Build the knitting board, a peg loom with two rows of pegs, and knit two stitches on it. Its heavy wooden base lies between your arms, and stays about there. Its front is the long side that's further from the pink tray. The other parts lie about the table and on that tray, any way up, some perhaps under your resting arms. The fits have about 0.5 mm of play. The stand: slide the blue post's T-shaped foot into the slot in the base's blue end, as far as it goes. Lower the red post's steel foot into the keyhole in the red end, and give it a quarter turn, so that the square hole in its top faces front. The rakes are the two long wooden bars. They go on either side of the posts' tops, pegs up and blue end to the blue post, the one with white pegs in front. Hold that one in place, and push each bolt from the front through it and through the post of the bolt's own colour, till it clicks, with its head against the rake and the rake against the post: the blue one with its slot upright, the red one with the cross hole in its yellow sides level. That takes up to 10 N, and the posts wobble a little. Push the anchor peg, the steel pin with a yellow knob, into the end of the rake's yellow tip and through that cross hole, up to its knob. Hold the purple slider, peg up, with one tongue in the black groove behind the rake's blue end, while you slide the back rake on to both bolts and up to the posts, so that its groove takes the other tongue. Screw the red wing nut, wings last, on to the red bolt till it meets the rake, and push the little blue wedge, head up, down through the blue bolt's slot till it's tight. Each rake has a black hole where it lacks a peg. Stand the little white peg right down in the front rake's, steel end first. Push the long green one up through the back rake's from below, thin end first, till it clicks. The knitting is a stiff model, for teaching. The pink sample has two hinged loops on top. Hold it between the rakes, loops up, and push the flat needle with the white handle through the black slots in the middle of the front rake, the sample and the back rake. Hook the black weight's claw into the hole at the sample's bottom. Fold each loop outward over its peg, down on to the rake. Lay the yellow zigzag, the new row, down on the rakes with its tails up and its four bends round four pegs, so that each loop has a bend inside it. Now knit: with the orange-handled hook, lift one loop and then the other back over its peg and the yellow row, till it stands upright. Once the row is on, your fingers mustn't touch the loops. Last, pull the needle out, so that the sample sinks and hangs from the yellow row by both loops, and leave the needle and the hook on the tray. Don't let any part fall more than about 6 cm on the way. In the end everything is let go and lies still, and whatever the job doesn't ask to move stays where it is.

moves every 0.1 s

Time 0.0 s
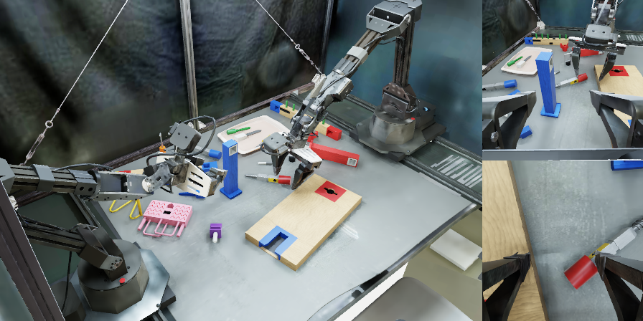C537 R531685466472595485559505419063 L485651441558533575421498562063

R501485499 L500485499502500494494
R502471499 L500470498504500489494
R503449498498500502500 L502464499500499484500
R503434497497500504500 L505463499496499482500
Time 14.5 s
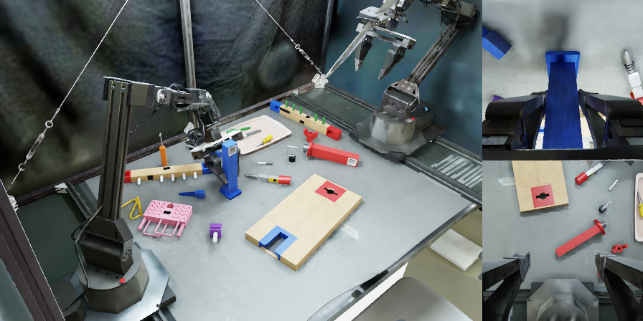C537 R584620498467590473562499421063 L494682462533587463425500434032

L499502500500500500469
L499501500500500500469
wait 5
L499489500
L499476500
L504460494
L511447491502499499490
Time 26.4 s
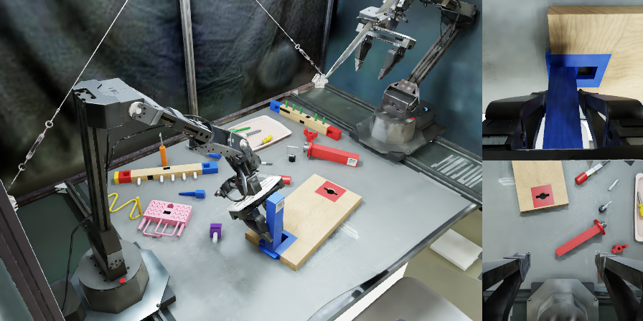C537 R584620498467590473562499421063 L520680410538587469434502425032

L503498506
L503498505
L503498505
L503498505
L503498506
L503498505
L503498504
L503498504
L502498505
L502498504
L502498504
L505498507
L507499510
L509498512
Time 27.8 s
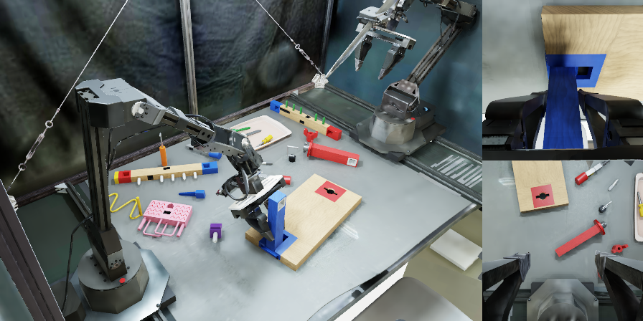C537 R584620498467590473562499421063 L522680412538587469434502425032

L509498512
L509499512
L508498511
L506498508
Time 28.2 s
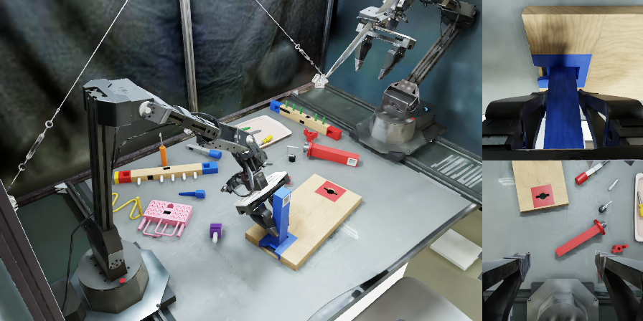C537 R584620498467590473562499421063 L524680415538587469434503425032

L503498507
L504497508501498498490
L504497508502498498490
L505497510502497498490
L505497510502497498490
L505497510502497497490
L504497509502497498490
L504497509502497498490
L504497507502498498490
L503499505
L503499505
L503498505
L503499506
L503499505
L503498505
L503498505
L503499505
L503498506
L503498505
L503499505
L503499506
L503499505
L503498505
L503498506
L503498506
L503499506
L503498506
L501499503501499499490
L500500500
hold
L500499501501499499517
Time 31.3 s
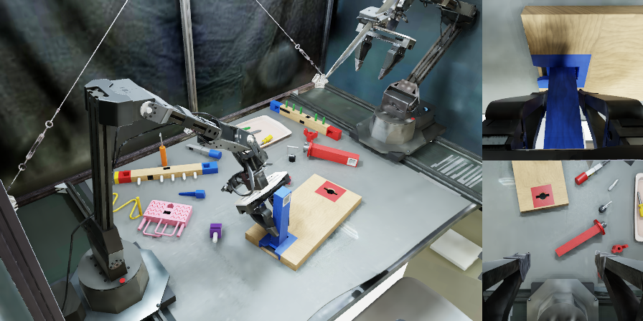C537 R584620498467590473562499421063 L524680415538587469434502425033

L500500500500499499517
L500500500500500499515
L499500496
L499500494
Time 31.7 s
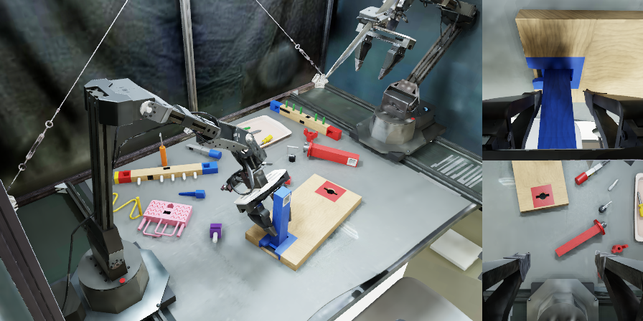C537 R584620498467590473562499421063 L525680417540587471435504424048

L499500493
L499500494
L499500494
L499500494
L499500494
L499500493
L499500493
L499500493
L499500493
L499500493
L499500494
L499500493
L499500493
L499500493
L499500494
R497497502502506499500 L495489498
R492492503503512497500 L490479502
R490497502504514497485 L487468505
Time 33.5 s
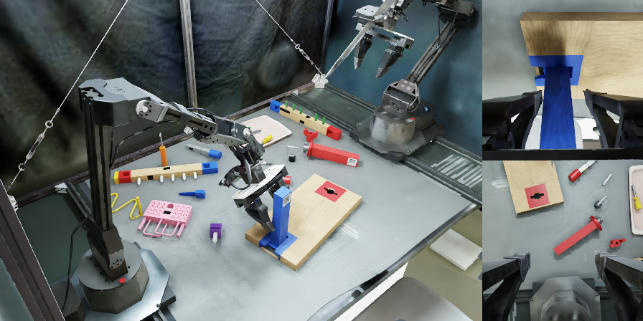C537 R582619498467592478554500416060 L523676418539587470435504424048

R489506502504515498485 L488463506
R491509502504513498492 L489463504
R491512502504512499500 L487463501501504500500
R491515503504513499500 L484462498503507500500
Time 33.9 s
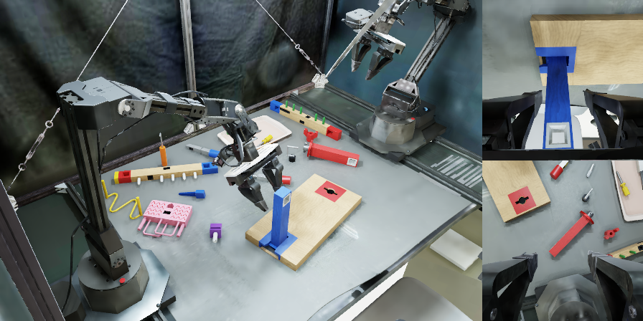C537 R579621499466593488538502407049 L519663421539587471433505426048

R491517503504513500500 L482462497504508501500
R495514502504509500500 L487473496503506501500
R494516503504509501500 L484475495505508502500
R492519503504512501500 L479473494508512503500
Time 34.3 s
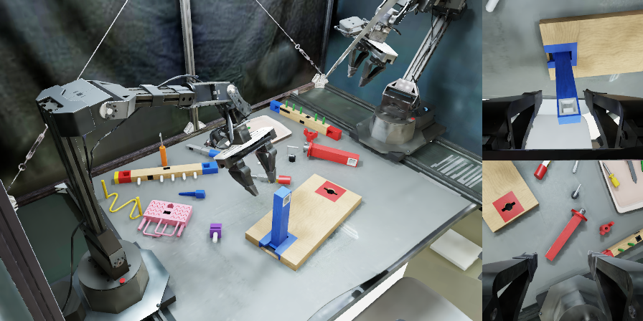C537 R576626500464593496524505403049 L513653422536589473428508432048

R492520504505513501500 L478472493508512502500
R490523504506515503500 L476473494510514503500
R489528505506517505500 L473472494512516504500
R492520504505511504500 L481481495509512503500
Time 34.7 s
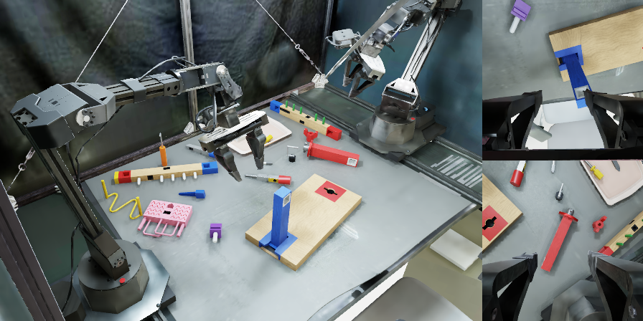C537 R573634500462592508504511401049 L505643421530593479418514445048

R491521505505511506500 L481481495509513504500
R489527506505514509500 L478479495511515505500
R487533506505516512500 L474474494514518506500
R487535507506515514500 L474474494515519506500
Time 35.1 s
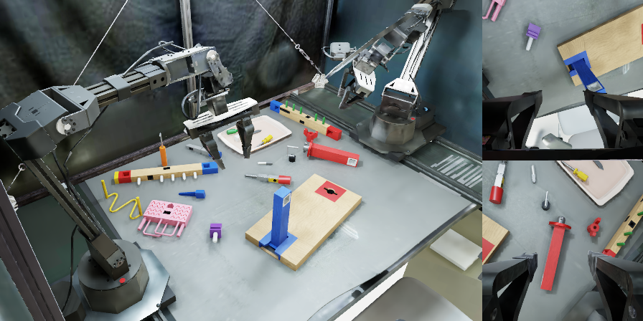C537 R569644502455587521483514402049 L496635421523597489409517461048

R487536506505513516500 L474474495515519506500
R488538505504511518500 L474474496514518507500
R490539504501508518500 L476475496514517507500
R492539503500504518500 L478476496513516507500
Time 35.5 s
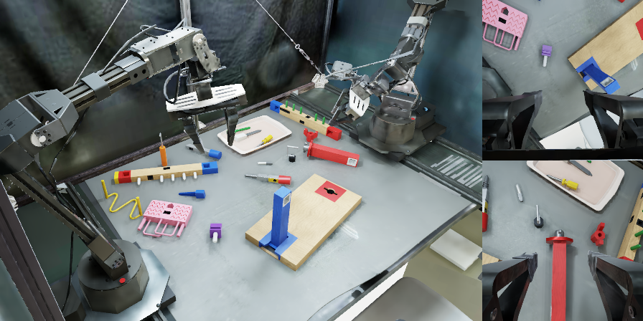C537 R565658502442576530465510407049 L487625421516599503403516483048

R494530503500502514500 L484482497510513505500
R498531503500499511500 L485483498509512506500
R500535505498498511500 L484481498510513506500
R502533504498497509500 L486482497509512506500
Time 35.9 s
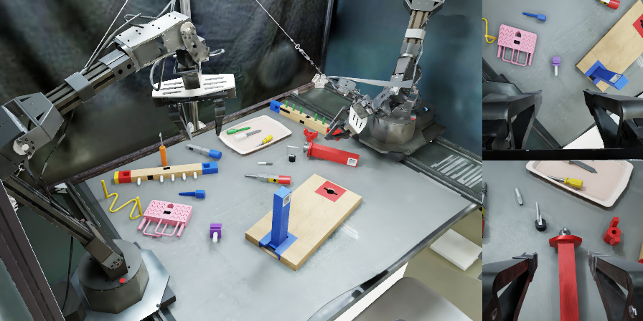C537 R564670502433568528462500408049 L481617421512598514401513498048

R504532504499496505500 L483478497510513506500
R505533507500497503500 L481474497512516507500
R504522507501497501500 L479470496513518507500
R502509506502497500500 L480469496513519507500
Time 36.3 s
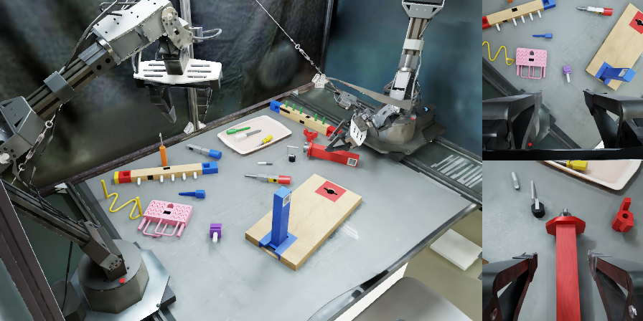C537 R566680503430567525464498407049 L473607420510596526402506518048

R501502505 L481469495513519507500
R501500504 L483469494512519507500
R501500505 L487471492511520506500
R501500505 L490473492510521505500
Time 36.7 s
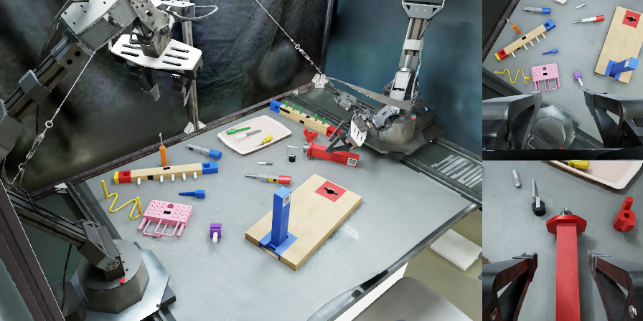C537 R566680503430568524465498406049 L467595418513592538409496541048

R501500505 L495478491508521504500
R501499505 L500482490506522503500
R500499505 L506489488504523502500
R500499503 L510495487502523502500
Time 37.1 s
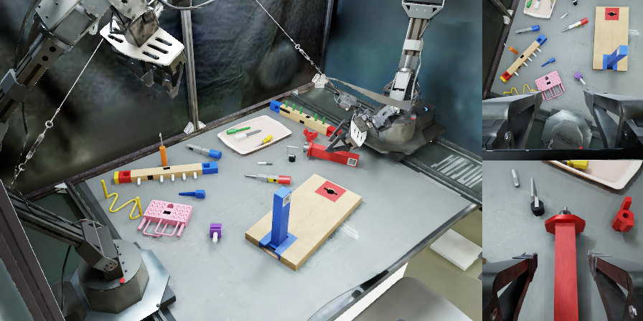C537 R566680503430567525465498406049 L466588415523589541423491563048

R500499503 L516506485500523500500
R500499503 L520515484498523499500
R500499503 L519530487496519499500
R501499504 L516541489495515499500
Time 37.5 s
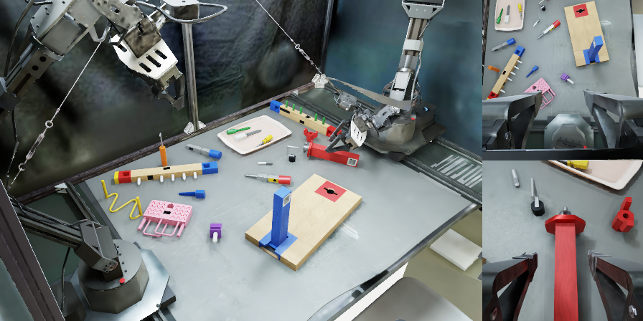C537 R566680503430567525465498406049 L471593409536588533441494580048

R500499503 L512539492495510499500
R500499503 L508541495496506500500
R500499503 L505543497497504501500
R500499503 L503541498498503501500
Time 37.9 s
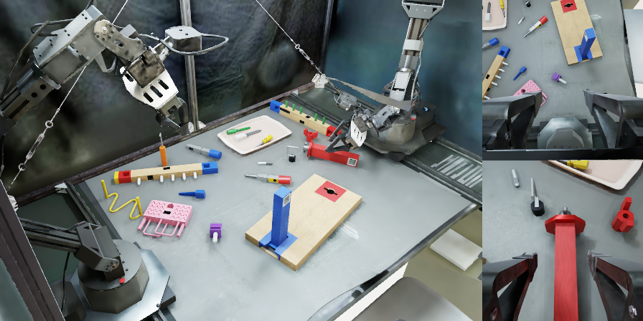C537 R566680503430567525465498406049 L472605408540587528445499584048

R500499503 L503532498498502502500
R500499503 L502528499498502503500
R501499503 L501526499498502503500
L501523499498501503500
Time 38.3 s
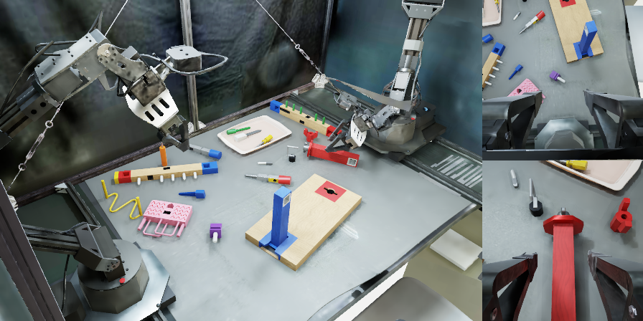C537 R566680504430567525466499406049 L472612407541587527446499584048

L502521499498501503500
L502518499498501503500
L502517499498501503500
L502517499498501502500
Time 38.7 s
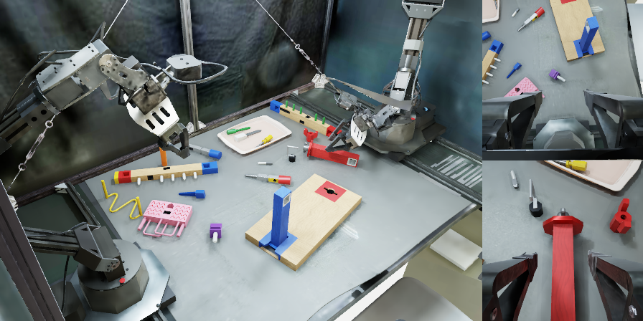C537 R566680504430567525466499406049 L472616407541587527446500584048

L501517499499501503500
L501516499499501503500
L502513499498502503500
L503510499498502503500
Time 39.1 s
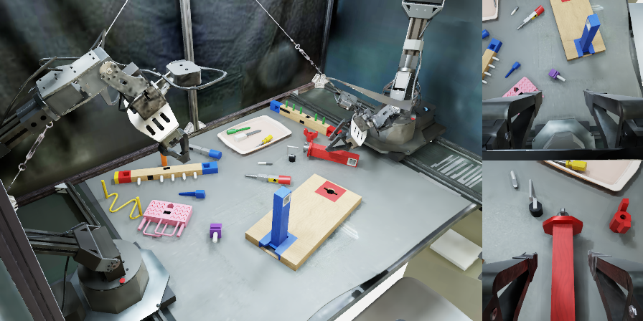C537 R566680504430567525465499406049 L472618407541587527446500584048

L502508500499501503500
L502508499499501503500
L502508499499502503500
L502508499498502503500
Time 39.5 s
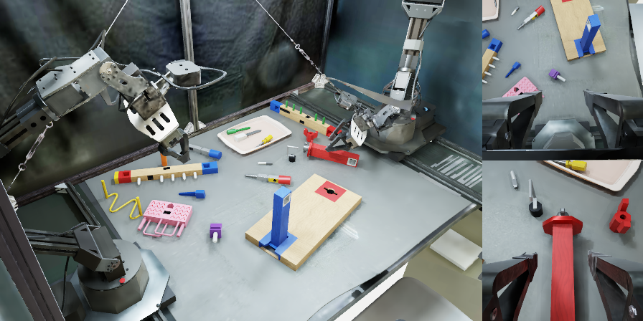C537 R566680504430567525465499406049 L472618407541587527446500584048

L502509499498502503500
L502508499499501503500
L502509499499501503500
L502508499499502503500
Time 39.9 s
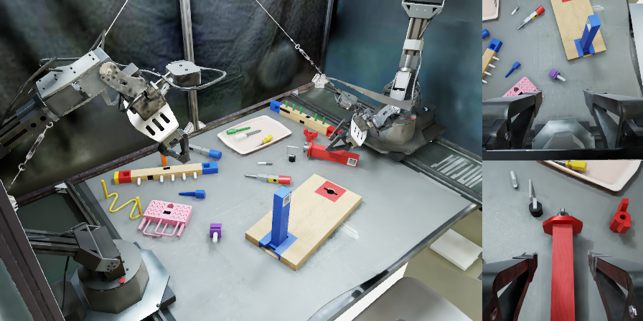C537 R566680504430567525465499406049 L472618407541587527445500584048

L502508499498502503500
L502508499498502503500
L502508500498502503500
L502508500499501503500
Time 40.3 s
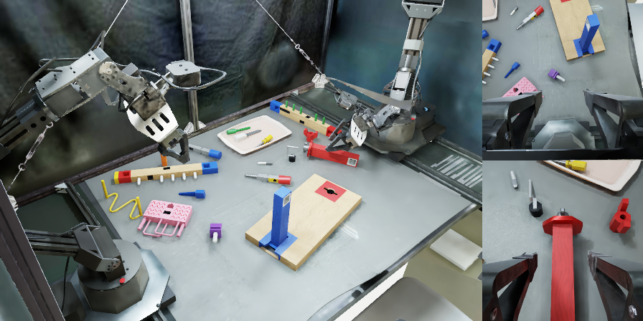C537 R566680504430567525465499406049 L472618407542587527446500584048

L503508500499501503500
L503508499498502503500
L502508498498502503500
L502508499498502503500
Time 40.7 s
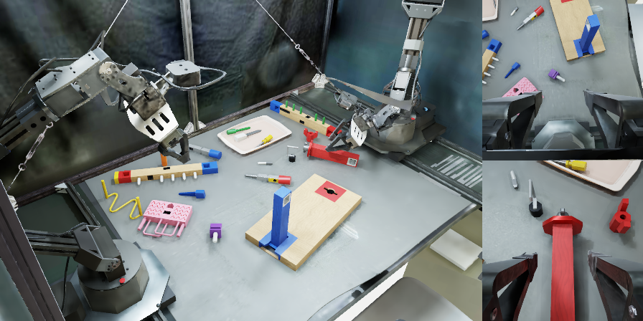C537 R566680504430567525465499406049 L472618407542587527446500584048

L502508499499501504500
L502508499499501504500
L503508499498502503500
L502508499498502503500
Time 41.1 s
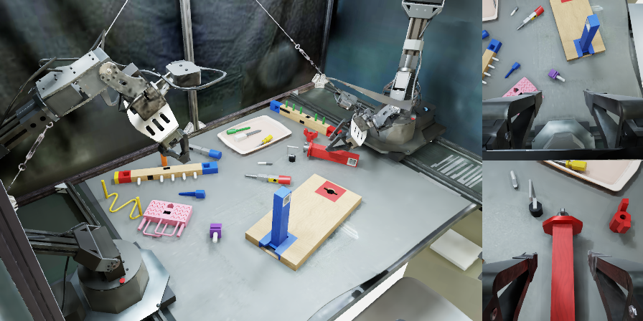C537 R566680504430567525465499406049 L472618407542587527446500584048

L502508500498501503500
L502508500499501503500
L502508500499502504500
R499507500 L503507499499502503500
R500514501500501501500 L503508499498502503500
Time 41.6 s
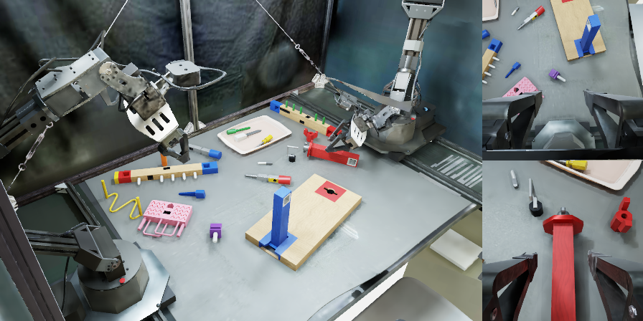C537 R566681504430567525465498406049 L472618407542587527445500584048

R500512501 L503507499498502503500
R500511501 L503507499498502503500
R500511500 L502508500498501503500
R500511500 L502508500499501504500
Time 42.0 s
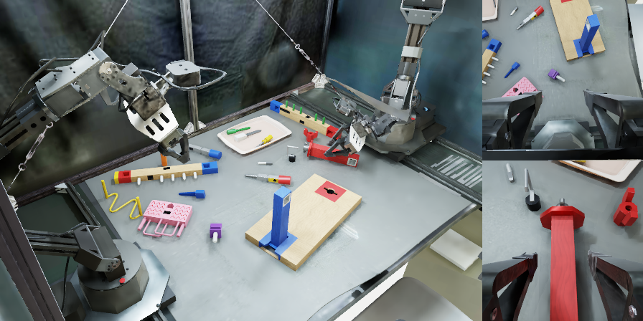C537 R566685504429566525464498407049 L472618407542587527446500584048

R500509501 L502508500499501504500
R500508501 L503508499498502503500
R500508502 L503508499498502503500
R500509502 L502507499498501503500
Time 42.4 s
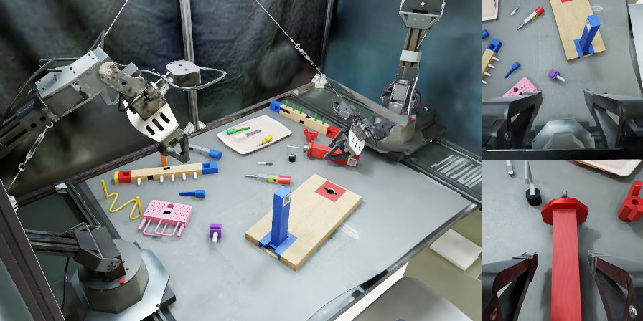C537 R566688503429566525465497406049 L472618407542587527446500584048

R500509502 L502507499499501503500
R501506502 L502508499499502503500
R501503503 L503507499498502503500
R501502503 L503508499498502503500
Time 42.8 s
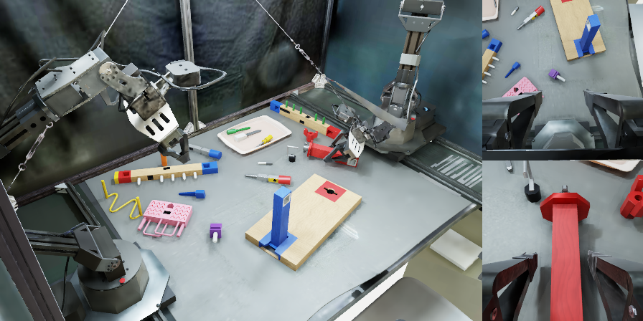C537 R566690503429566525465498406049 L472618407542587527446500584048

R500502503 L502508499499502503500
R500501502 L502508500499501504500
R501501502 L503508499498502503500
R501501503 L503508499498502503500
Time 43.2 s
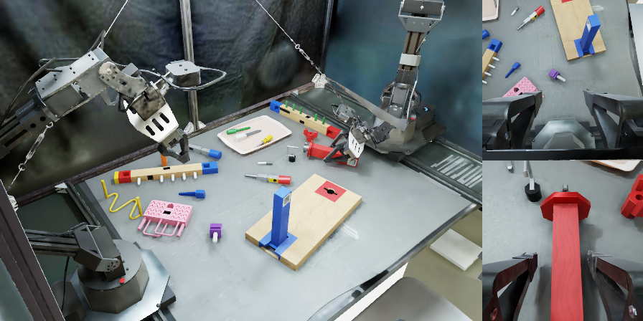C537 R566690503429566525465498406049 L472618407542587527446500584048

R501501503 L503508499498502503500
R501501503 L502508500498501503500
R501501503 L502508500499501503500
R500501502 L502508500499501503500
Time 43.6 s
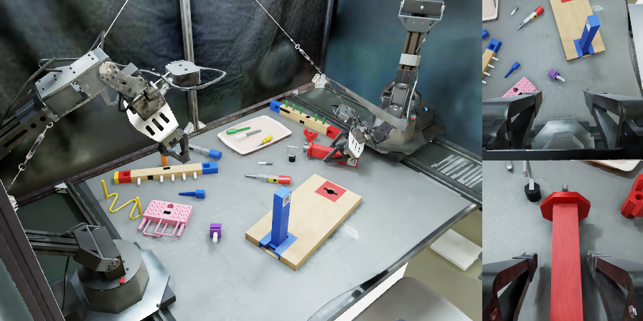C537 R566690503429566525465498406049 L472618407542587527446500584048

R501501503 L503508499499502503500
R501501503 L502508499498502503500
R501501503500502500460 L502507499498502503500
R501501503500502500460 L502508499499501504500
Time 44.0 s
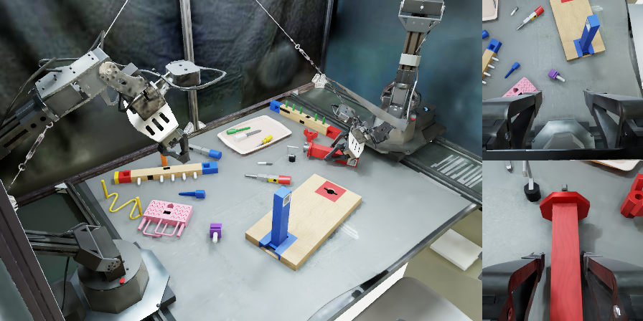C537 R566690503429566525465498406029 L472618407542587527445500584048

R500501503501501500466 L502508499499501504500
R500500502501501500478 L503508499499502503500
R500500502501501500477 L502508499498502503500
R501500502501501499477 L502508499498502503500
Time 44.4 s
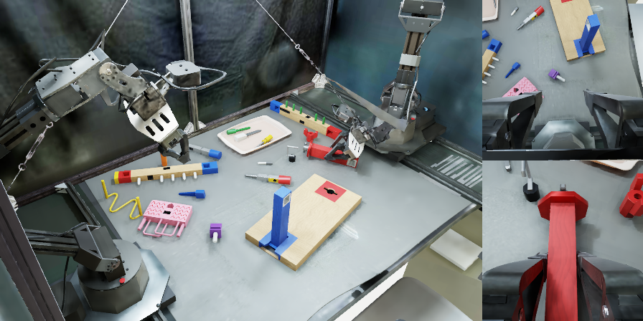C537 R566690503429566525465498407024 L472618407542587527446500584048

R500500502 L502508500498501503500
L502508500498501503500
L502508500499502503500
L502508500498502504500
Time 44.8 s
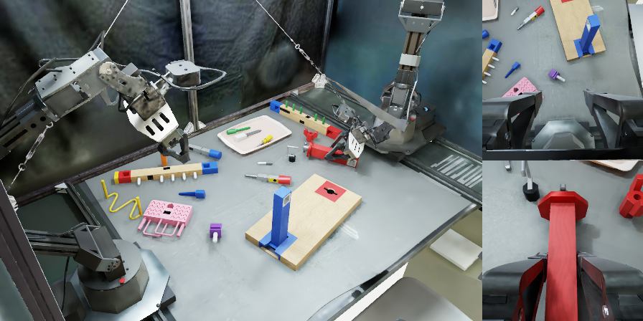C537 R566690503430566525465498406024 L472618407542587527446500584048

L502508499499502504500
L502508499498501503500
L503508499498501503500
L503508499498502503500
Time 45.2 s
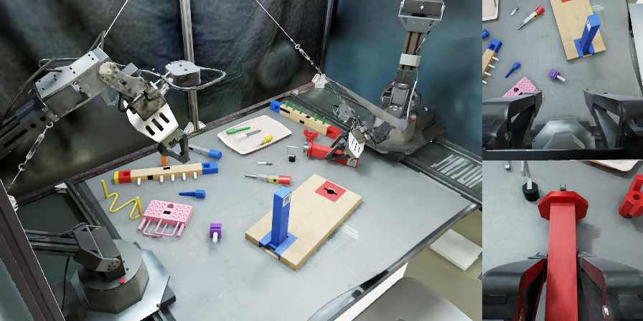C537 R566690504430566526465499406024 L472618407542587527446500584048

L503508499498502503500
L503508499498501503500
L503508500499501503500
L502508500499502504500
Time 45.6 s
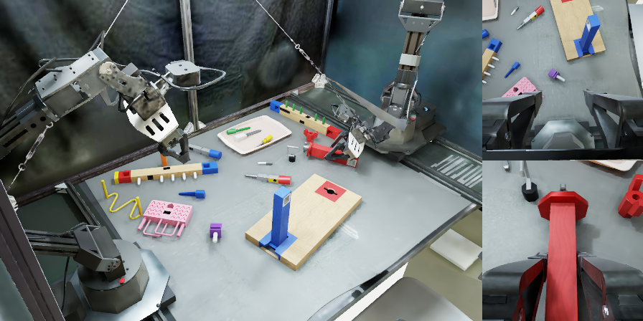C537 R566690504430566526464499407024 L472618407542587527445500584048

L502508499499502504500
L502508499498502503500
L503508499498502503500
R500488500 L503508499498501503500
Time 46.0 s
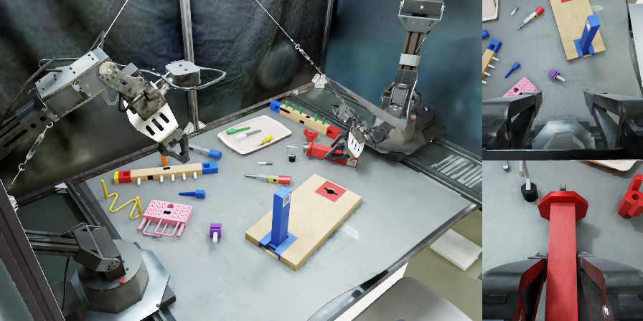C537 R566690504430567526464499407024 L472618407542587527446500584048

R500476500 L502508499498501503500
R498463500500504500490 L503508499499502503500
R497457500500508499490 L502508499499502503500
R501466502501513494490 L502508499498502503500
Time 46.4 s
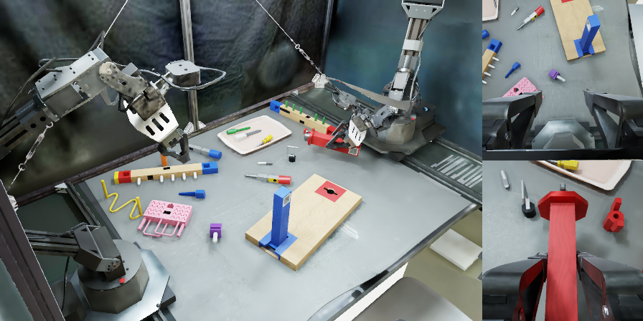C537 R566679505434568532459503409024 L472618407542587527446500584048

R505478504502516490490 L503508499498502504500
R509487502501516487490 L502508499498501503500
R511492500500515486490 L502508499498501503500
R512494495498514484490 L502508499499501503500
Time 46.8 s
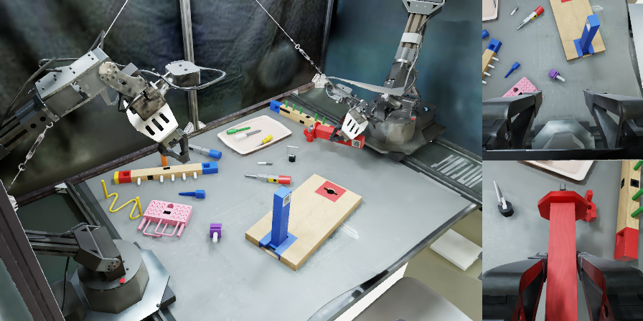C537 R570675507455577544444513418024 L472618407542587527446500584048

R512495492498513484490 L503508499499502504500
R513497488497512483490 L503507499499502503500
R514498487496511482490 L503508499498502503500
R512497483494510482490 L503508499498502503500
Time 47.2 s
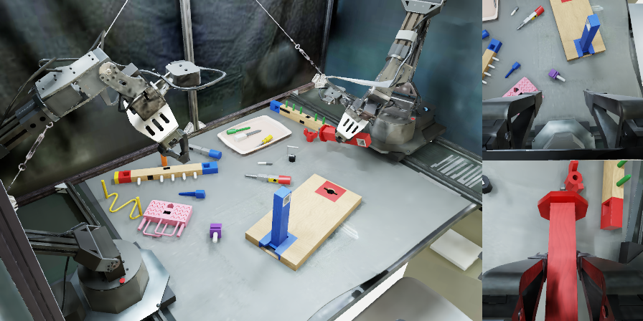C537 R576674504481587546437525427024 L472618407542587527446500584048

R511497481493510482490 L502508500498501503500
R509496476491508482490 L502508500498501503500
R508495474490508483490 L502507500499501503500
R506494472489507483490 L502508499499502503500
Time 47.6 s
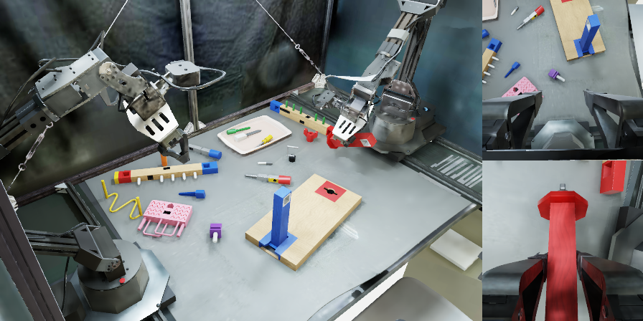C537 R580673497507593537436532430024 L472618407542587527445500584048

R505493471488507484490 L503508500499502504500
R502491469486506484490 L503508499498502503500
R500491467485506485490 L503508499498502503500
R497490466484505486490 L503508499498501503500
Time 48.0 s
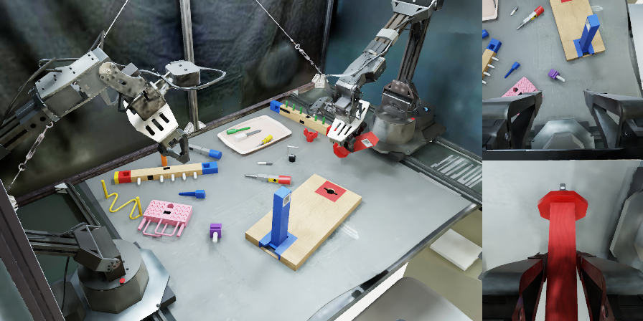C537 R582671487529594520438534430024 L472618407542587527446500584048

R494489465483505487490 L502507500499501504500
R491488465482505488490 L503508499499502504500
R489487466481505489490 L503508499498502503500
R486486466481504490490 L503508499498502503500
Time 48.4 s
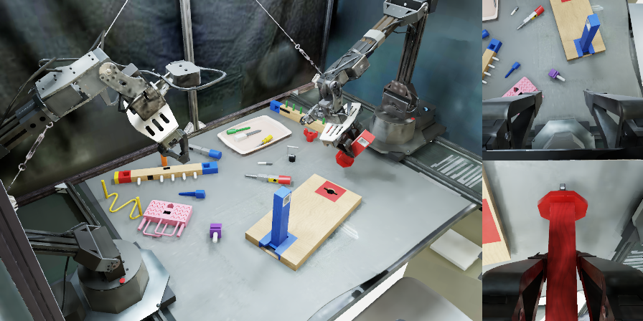C537 R579668476544590498438528426024 L472618407542587527446500584048

R483485466480504491490 L502508500498501503500
R480485467479504492490 L502508500499501504500
R478486469479505493490 L503508500499502503500
R484489479486503496490 L503508500499502503500
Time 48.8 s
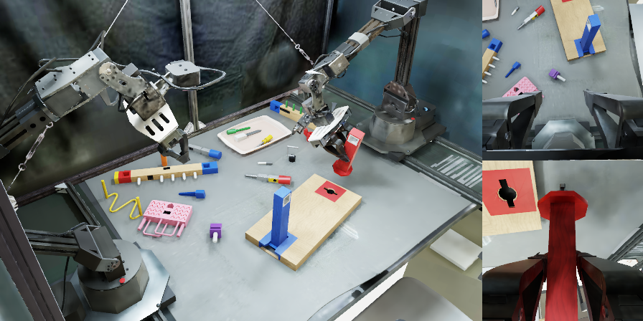C537 R573665466553581475437518424024 L472618407542587527445500584048

R485491482488503498490 L503507499498502503500
R485492482487502499490 L503508499498502503500
R484492483487502499490 L502508500498501504500
R485493486489502500490 L502508500498501504500
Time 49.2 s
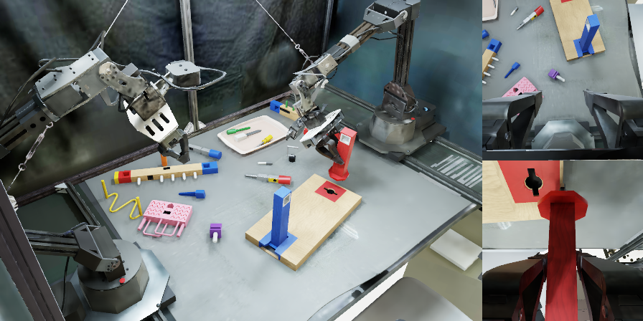C537 R569663462554575463435509425024 L472618407542587527446500584048

R488497489492502500490 L502508500498501503500
R491499491494501501490 L503508500499501503500
R491500492495501501490 L503508500499502503500
R492500492495501501490 L503508499498502503500
